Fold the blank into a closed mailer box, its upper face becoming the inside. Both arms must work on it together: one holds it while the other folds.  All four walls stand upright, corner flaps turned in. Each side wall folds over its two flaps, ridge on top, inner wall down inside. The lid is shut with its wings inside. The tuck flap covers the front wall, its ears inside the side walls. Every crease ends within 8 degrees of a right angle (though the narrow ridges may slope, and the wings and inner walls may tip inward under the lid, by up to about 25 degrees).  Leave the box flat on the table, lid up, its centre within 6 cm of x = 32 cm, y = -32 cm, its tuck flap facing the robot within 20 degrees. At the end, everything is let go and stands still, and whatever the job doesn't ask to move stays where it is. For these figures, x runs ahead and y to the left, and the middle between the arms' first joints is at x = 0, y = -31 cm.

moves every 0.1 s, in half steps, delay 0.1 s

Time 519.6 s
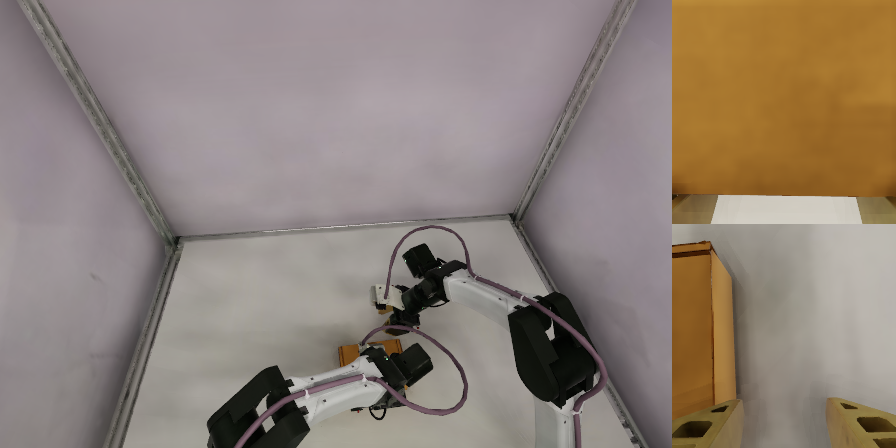C548 R524706357437578498498501600042 L515717317497598522599500513065

R536496504498496508506 L504502544
R532496496496496508500 L506504544
R531494490497496510500 L507508524
R531494480495494510500 L508510504
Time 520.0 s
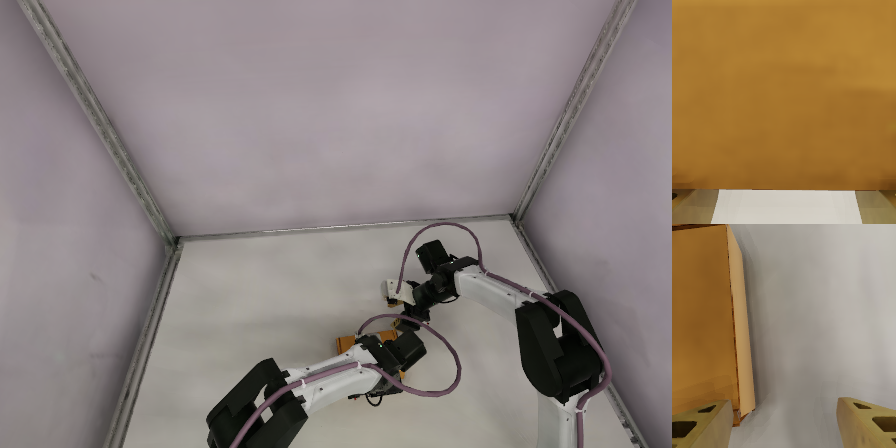C548 R529706360436577499499500600050 L514716322498597523599499514065

R532494470495494510500 L511504483
R532490466497494510500 L512498469
R528484461497496510500 L500474460496508498475
R526484461499496510500 L491450451498514496475
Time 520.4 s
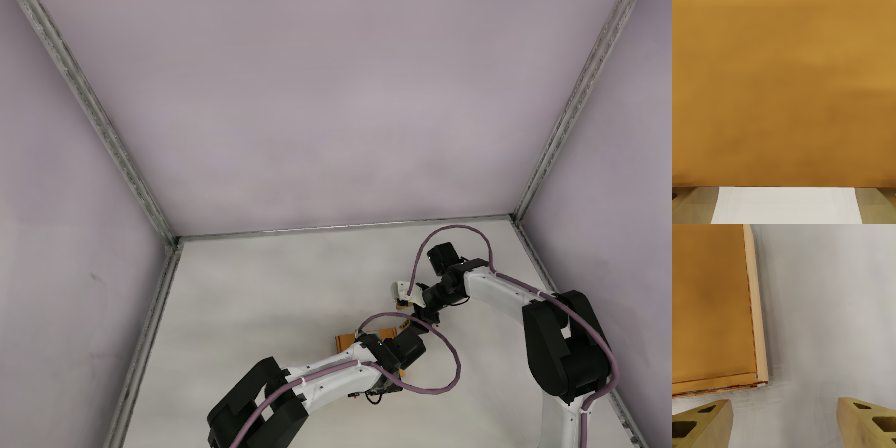C548 R535706358434575498499501600050 L515716322498597523599499513060

R520486457497496510500 L484440457503526488486
R518490455497496510500 L490438467505538482500
R512492455499496512500 L495452474507548478500
R508492454499496512500 L505462478507554474500
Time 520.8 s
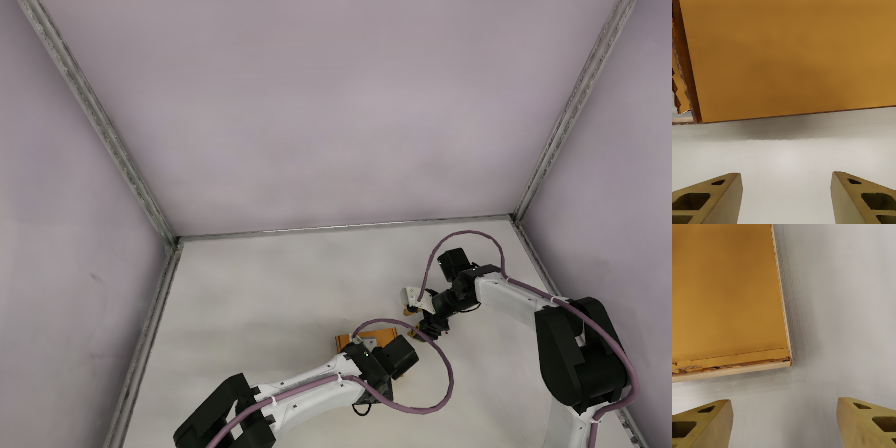C548 R539706353432574497499503600050 L510709317503597525600496502041

R504490458503496512500 L505468486508556470500
R500490462503496512500 L504466494510556468500
R498490466505498512500 L502468506510556466500
R496490468507498512500 L502470508512558467500
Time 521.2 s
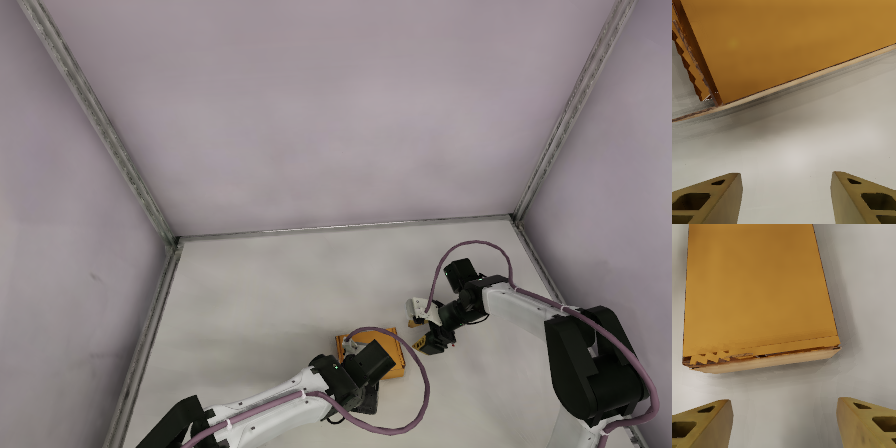C548 R541706345431572495498506600050 L505706313518595526597488478041

R494492468507498512500 L504474508512562465500
R492492468505498514500 L504474506514564465500
R492492468505498514500 L506474506514564463500
R490492465503498514500 L506470506514566461500
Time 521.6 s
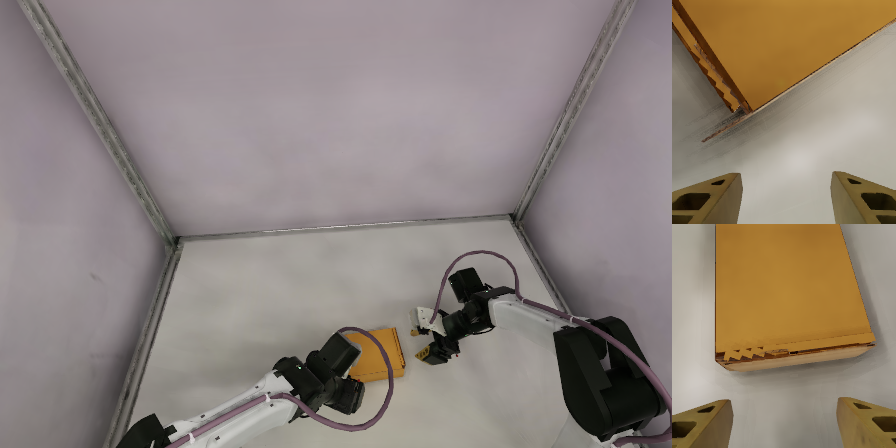C548 R541706340429570495498504600050 L499705315533591523588479456041

R490492463503500514500 L506470506516566461500
R490490463503500514500 L506468504516568459500
R491490475503500512500 L508468502518568459500
R489490489503498510500 L506466502518568459500
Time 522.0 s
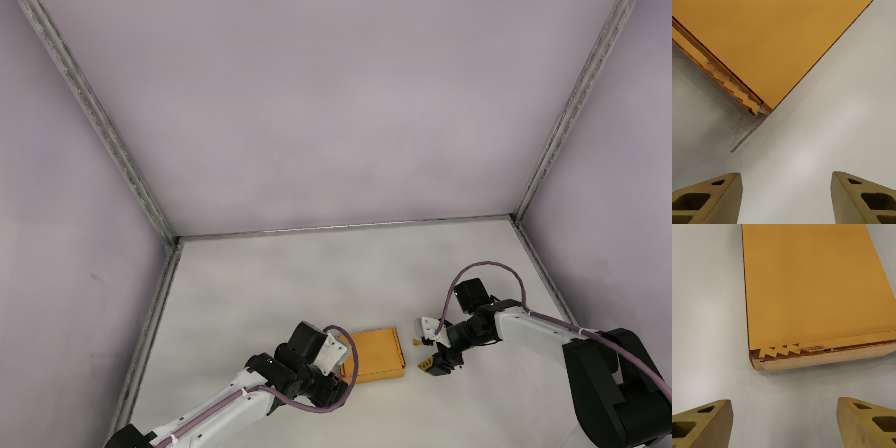C548 R542707334427568496498504600050 L494705317549586517572472436041

R488490497504498508500 L506470504518570459500
R490492497502498508500 L504476504516570459500
R490494495502498506500 L504482504512570461500
R490494495502498506500 L506476508512568461500
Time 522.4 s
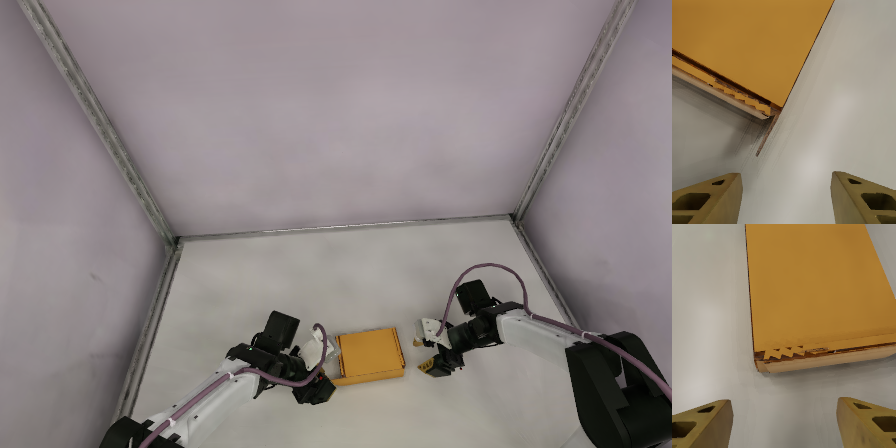C548 R542706334426567497498503600050 L489704320562578508549469418041

R492494494 L505474512514568459500
R492496494 L504476508512566457500
R494496496 L508478496506550464500
R496498498 L515484487502538468500
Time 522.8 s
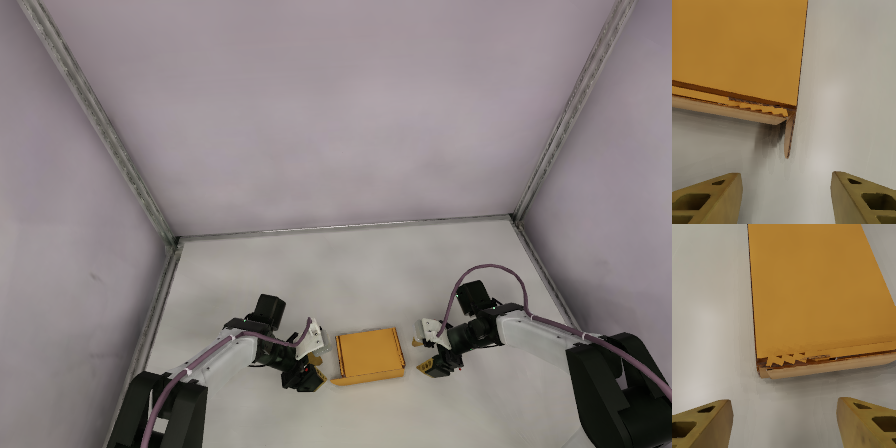C548 R541706333425566497498502600050 L487705325570571494521471406041

L519486483500526472500
L517492491497520474500
L514496497495514478500
L514494503495512478500
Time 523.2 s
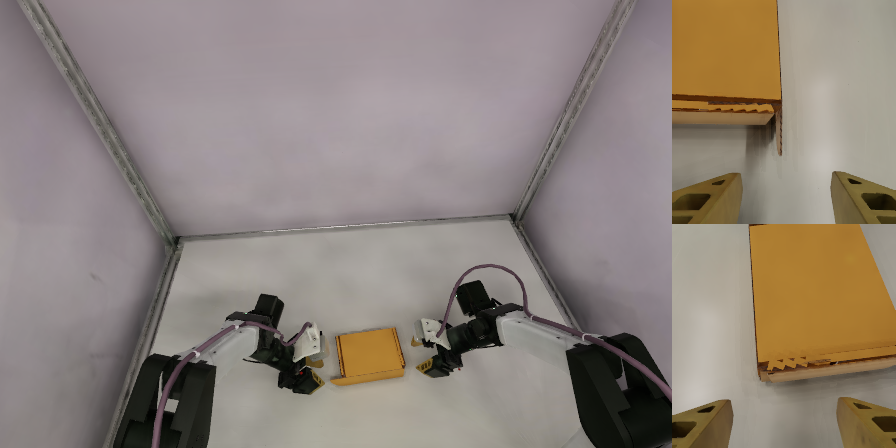C548 R540705333424565497497502600050 L486707323573567486506473404041

L514494503495510478500
L514492503495510478500
L514488501493506480500
L516482501493504482500
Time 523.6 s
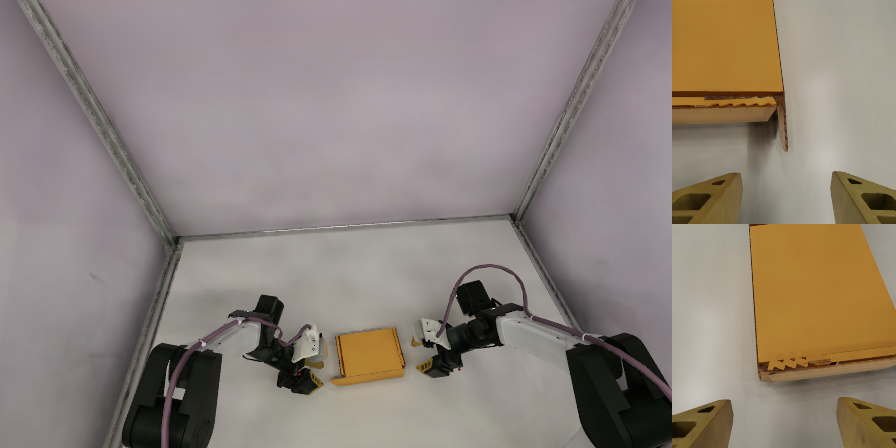C548 R540705333424565497497502600050 L486709324573566483501475403041

L516478499491502481500
L516478499491500481500
L516478499489500483500
L516480499489500483500
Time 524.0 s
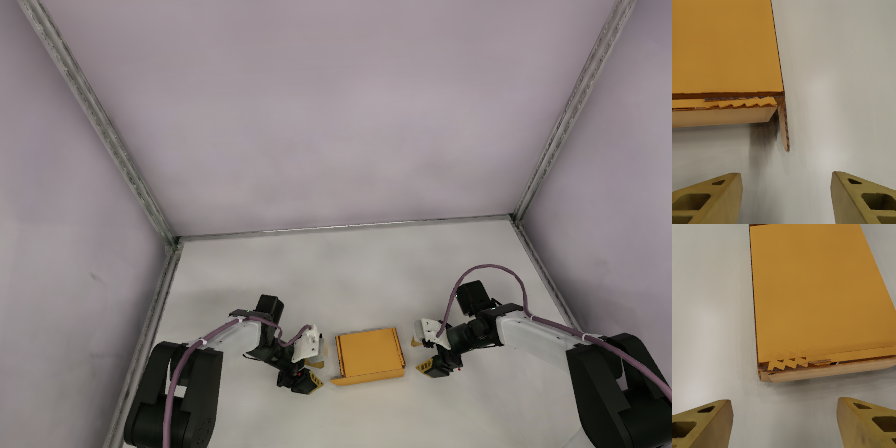C548 R540705333424565497497502600050 L486709324573566483499476403041

L514482499491500485500
L510486495493498488500
L506490494494498492500
L504494498496500494500
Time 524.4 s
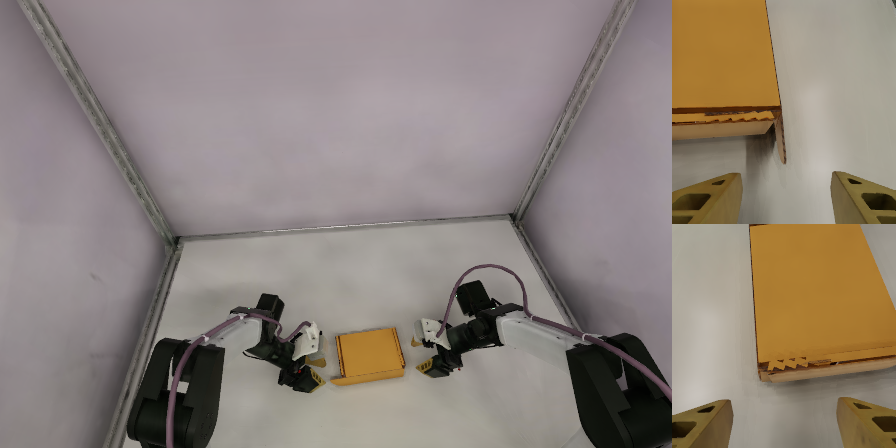C548 R540705333424565497497502600050 L488707324577561481498473404041

L502498498
hold
hold
hold
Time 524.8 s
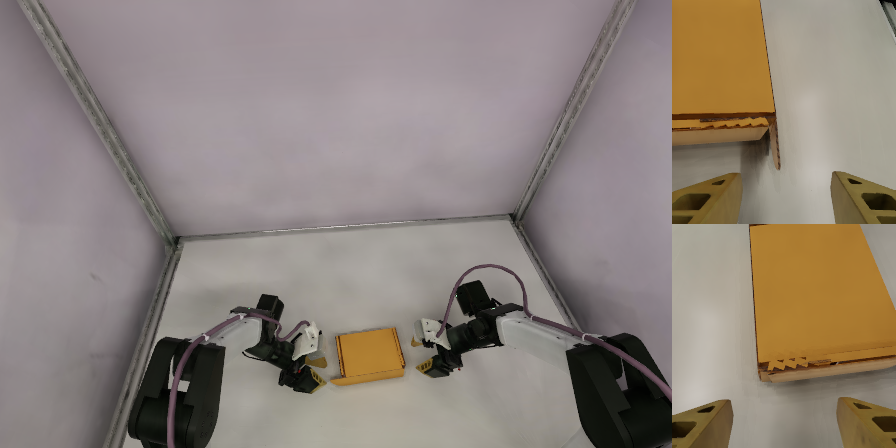C548 R540705333424565497497502600050 L488707323578559480497471404041

hold
R477498513500500500460 L506510500
R453496525500500498460 L512520499
R432494540500500498468 L518530497
R425494560502502496489 L520536495502498502500
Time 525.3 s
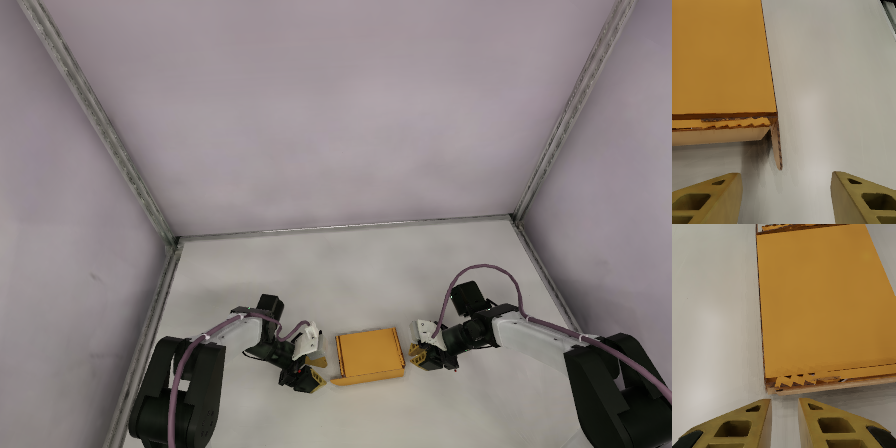C548 R536704332424565494495503600006 L488707324578559480497471404041

R432506568502506494500 L525540489
R442514565500508492500 L525540487
R457518558500508494500 L521534491
R465524552502506494500 L518532493
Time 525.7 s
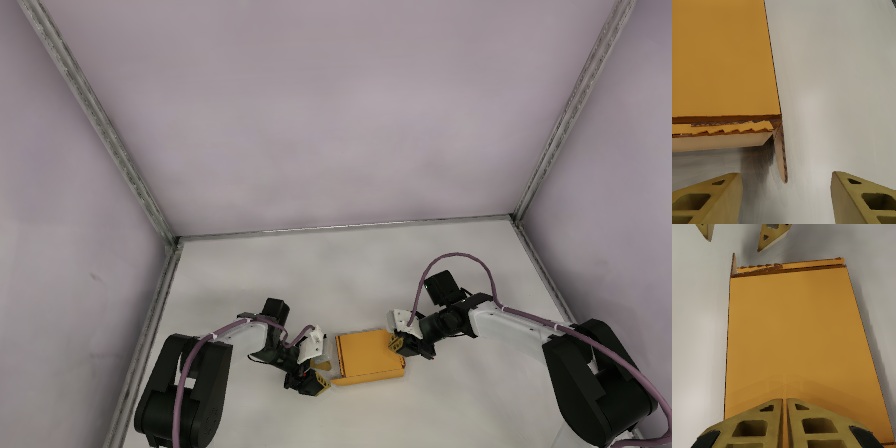C548 R526703338425566493494503600000 L491711323578559480497471404041

R471528549502506494500 L517528491
R474528543502504494500 L517528491500498500500
R476526541504504496500 L515526489
R480522539504504496500 L513522491
